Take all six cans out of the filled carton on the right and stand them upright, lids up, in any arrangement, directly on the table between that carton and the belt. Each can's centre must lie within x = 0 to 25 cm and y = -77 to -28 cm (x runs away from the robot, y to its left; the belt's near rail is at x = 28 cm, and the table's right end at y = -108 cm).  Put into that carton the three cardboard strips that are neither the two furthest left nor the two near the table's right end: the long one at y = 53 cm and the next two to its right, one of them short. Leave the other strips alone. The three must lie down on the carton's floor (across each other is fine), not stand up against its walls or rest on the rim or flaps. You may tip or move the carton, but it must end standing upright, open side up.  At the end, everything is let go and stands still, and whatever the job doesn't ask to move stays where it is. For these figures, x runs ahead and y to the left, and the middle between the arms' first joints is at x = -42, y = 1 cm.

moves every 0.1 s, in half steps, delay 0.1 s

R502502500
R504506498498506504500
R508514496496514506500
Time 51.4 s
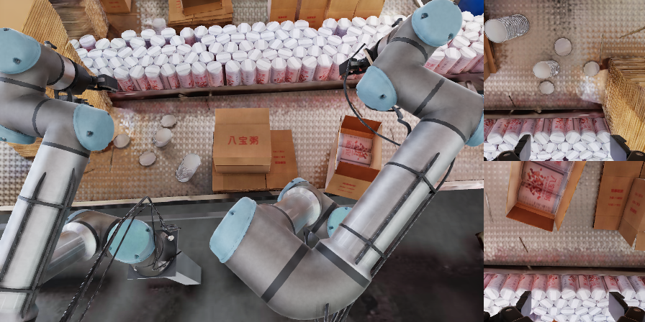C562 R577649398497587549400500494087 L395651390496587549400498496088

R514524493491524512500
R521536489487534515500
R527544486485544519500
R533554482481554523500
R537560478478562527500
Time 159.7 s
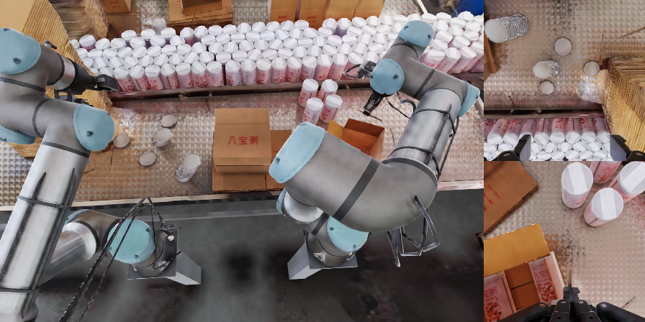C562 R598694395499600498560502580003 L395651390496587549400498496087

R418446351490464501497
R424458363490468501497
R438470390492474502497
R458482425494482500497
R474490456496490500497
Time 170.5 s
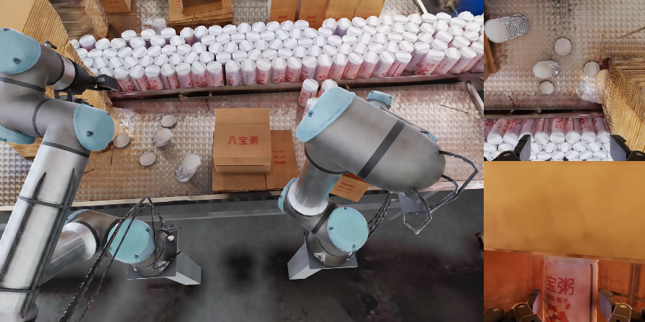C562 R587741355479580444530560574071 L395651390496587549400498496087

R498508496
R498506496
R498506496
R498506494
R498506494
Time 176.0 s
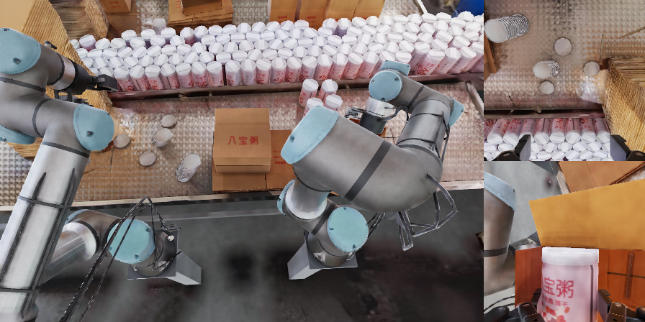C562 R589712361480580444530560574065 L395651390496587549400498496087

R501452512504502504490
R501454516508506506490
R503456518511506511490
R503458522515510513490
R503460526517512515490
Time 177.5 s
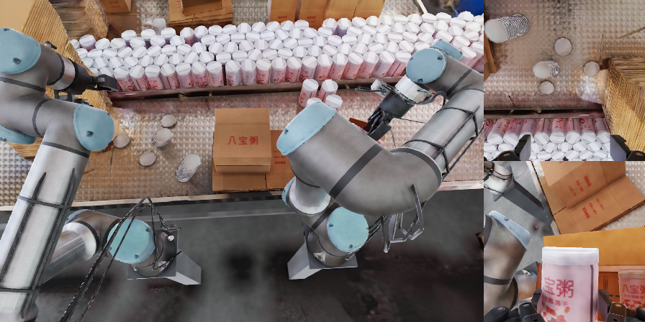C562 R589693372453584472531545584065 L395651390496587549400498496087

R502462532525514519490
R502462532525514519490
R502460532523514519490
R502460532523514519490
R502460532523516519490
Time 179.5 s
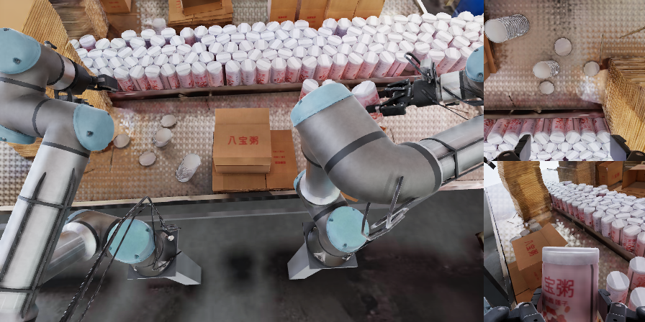C562 R589671391424559526545518588064 L395651390496587549400498496087

hold
hold
hold
hold
hold
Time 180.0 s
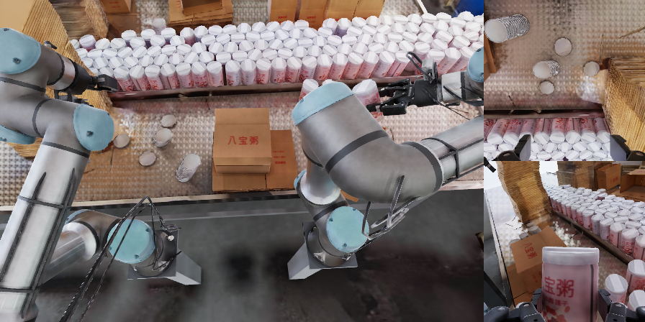C562 R590670391423558527545518588064 L395651390496587549400498496087

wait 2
R502502508502500500490
R510510529508500506490
R523522561517500515490
R536538600527500526490
R548560637538502534490
R560586672546508543490
R567616696550514545490
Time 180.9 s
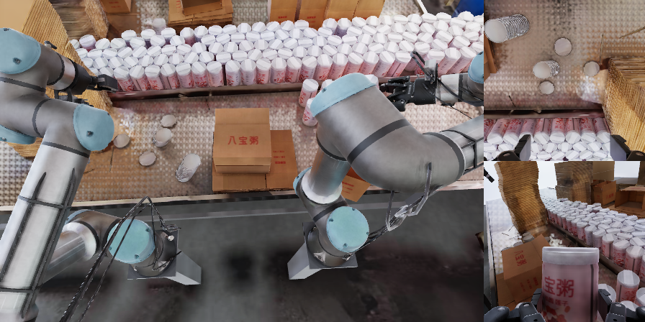C562 R594676404417544534543512589064 L395651390496587549400498496087

R568650712549520547490
R553626665538518534490
R549650667534524532490
R541672663530528530490
R537702664528534528490
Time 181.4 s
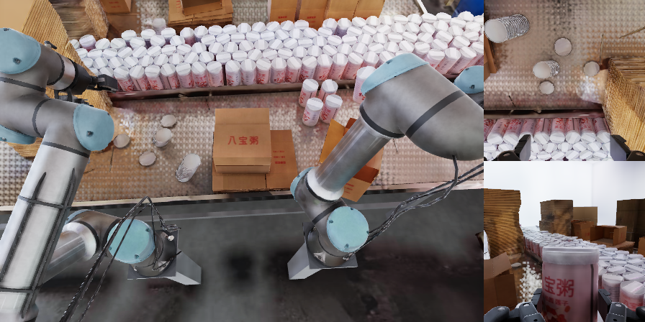C562 R603696432415517549550502586064 L395651390496587549400498496087

R527666628521528521490
R517676617517528517490
R510672601511526513490
R505662586509524511490
R502634566506520506490
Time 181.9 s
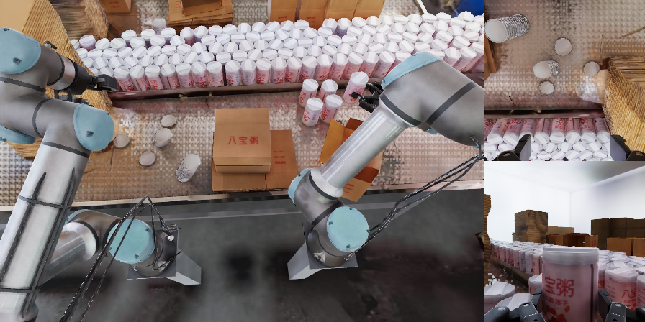C562 R607723451422502563563500578064 L395651390496587549400498496087

R499592544504514504490
R499556526502508502490
R499528514
R500514508
R500506504
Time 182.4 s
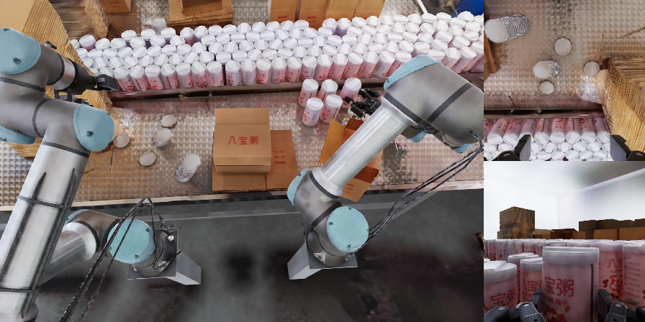C562 R607734456426500567567500574064 L395651390496587549400498496087

hold
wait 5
R500510500
R500522500
R500528500
R500530500
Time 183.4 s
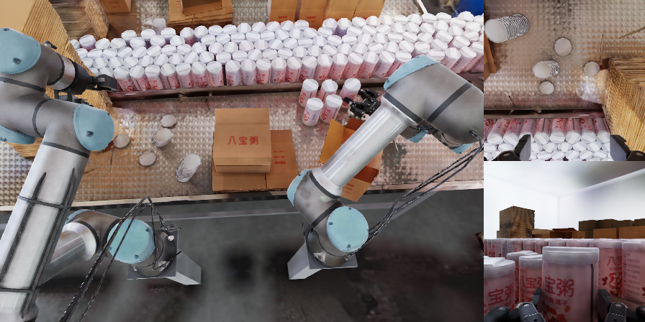C562 R607736456426500567567500574064 L395651390496587549400498496087

R500526500
R500520500
R500514500
R500508500
R500506500500500500514
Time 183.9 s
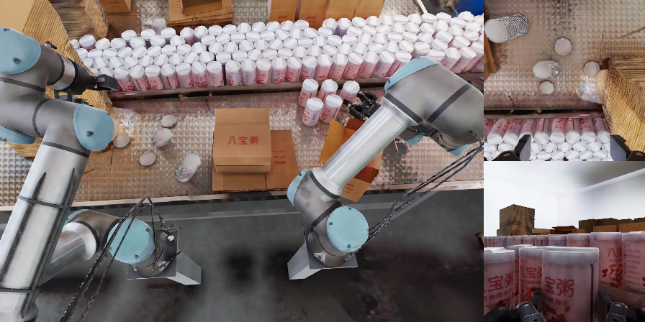C562 R607739457426500567567500574064 L395651390496587549400498496087

R500504500500500500512
R500502500500500500512
R500500500500500500512
R500500500500500500511
hold
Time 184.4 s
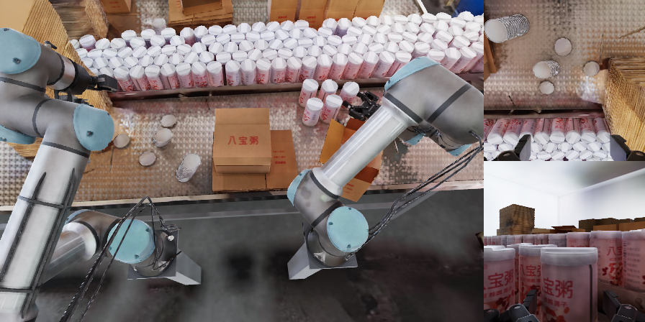C562 R607739457426500567567500574076 L395651390496587549400498496087

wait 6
R502490496
R506480494
R509470490
R513462489500500498500
R511460489494500492500
R511458489491498483500
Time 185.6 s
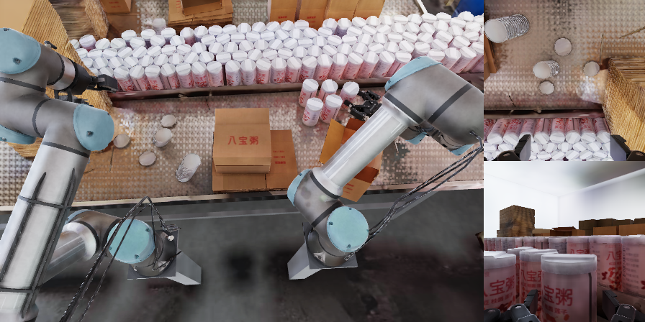C562 R608737456426500567567500574076 L395651390496587549400498496087

R511458491486496471500
R511458491480496463500
R511458491477494455500
R510458493473494450500
R508458492471494448500
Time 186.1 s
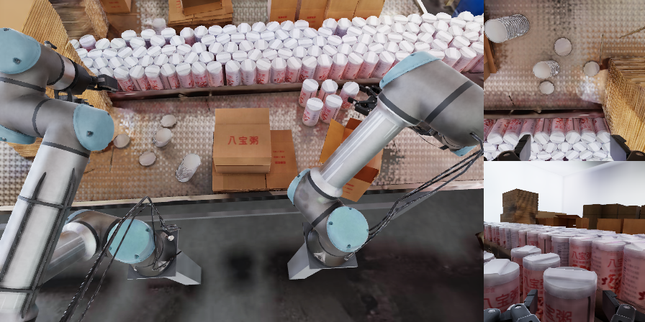C562 R609730454426519564565496576076 L395651390496587549400498496087

R508458492471494446500
R510458493471494446500
R510458493471494446500
R510458493471494446500
R510458493471494446500
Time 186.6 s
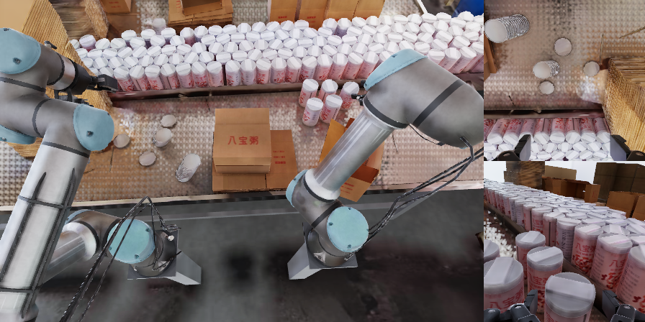C562 R610724453432548556559491580076 L395651390496587549400498496087

R510466497478496457500
R508476498486498471500
R506486498493500482500
R504492500496500492500
R502494500
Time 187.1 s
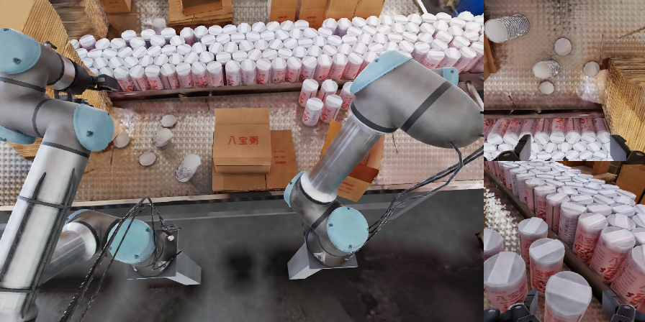C562 R611720452441564550556488582076 L395651390496587549400498496087

hold
hold
hold
hold
R500496494500500498500
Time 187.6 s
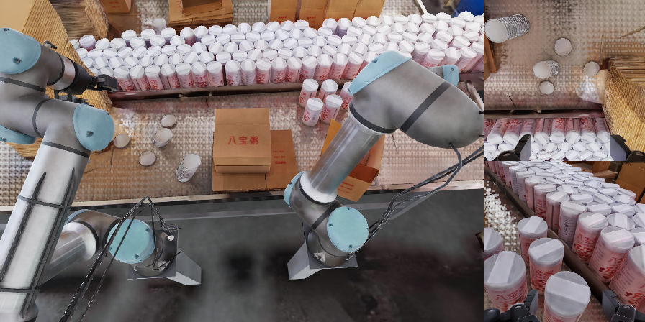C562 R611720452442565549556488582076 L395651390496587549400498496087

R501484480498498494500
R501468454497498486500
R498448424493496478500
R496428390488494467500
R492414357484494459500
R486404327481492453500
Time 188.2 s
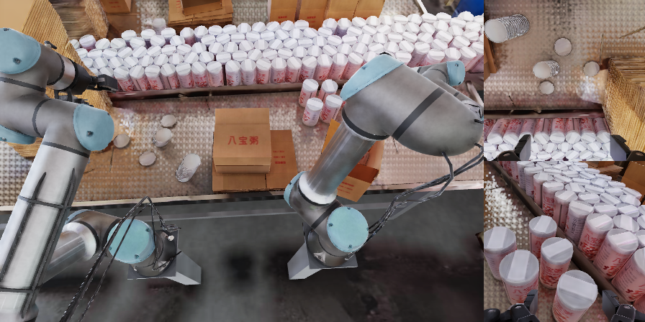C562 R611712442448572546553485584076 L395651390496587549400498496087

R477402300477492447500
R469406278473492442500
R461414263471492440500
R456426255469492440500
R450440253467494442500
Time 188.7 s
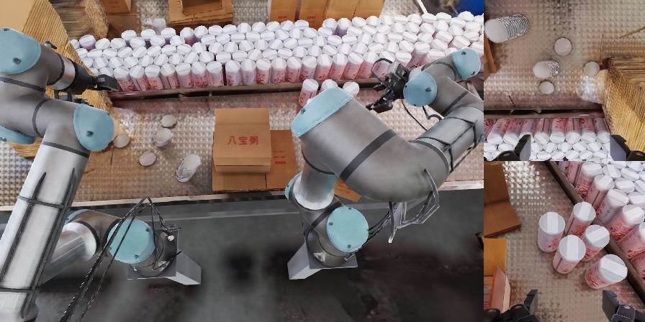C562 R608699415468588535545481587076 L395651390496587549400498496087

R448456259467494446500
R447470273467496450500
R450482293468498456500
R456490321470498462500
R462498356476500469500
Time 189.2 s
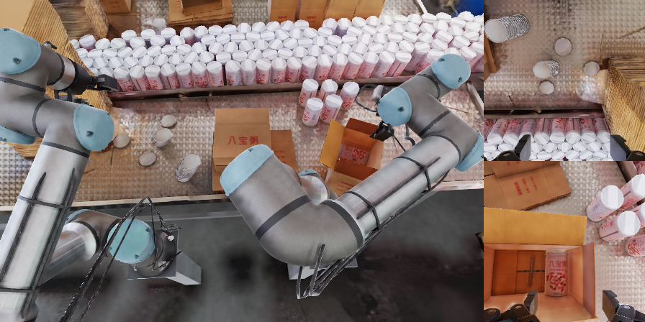C562 R600691377496598518537485592076 L395651390496587549400498496087

R472500394481500477500
R482502433489500485500
R490504461492500492500
R495504480
R499504490
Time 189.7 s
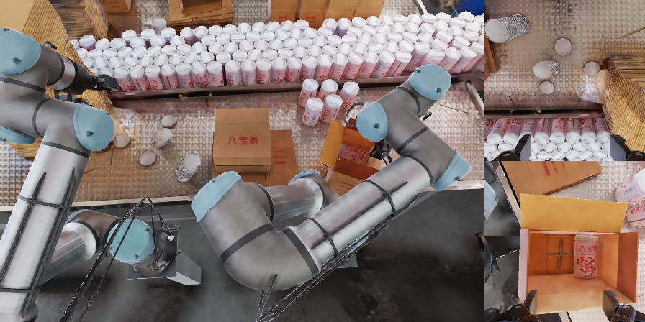C562 R596691364506599510536489593076 L395651390496587549400498496087

R498504496
R500504498
hold
hold
hold
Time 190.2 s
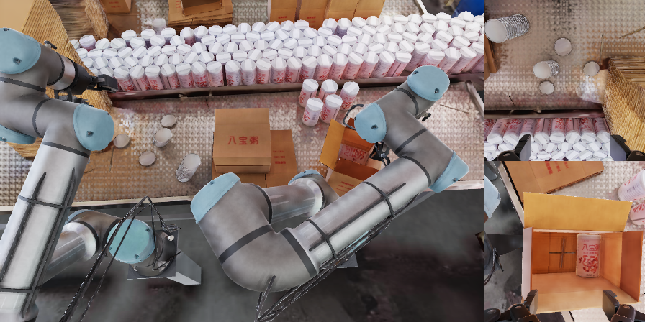C562 R596691363506599509536489593076 L395651390496587549400498496087

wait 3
R502504504
R509518513504500500500
R519538525506500498500
R528564542510500497500
R535590554514502495500
R534612564518502493500
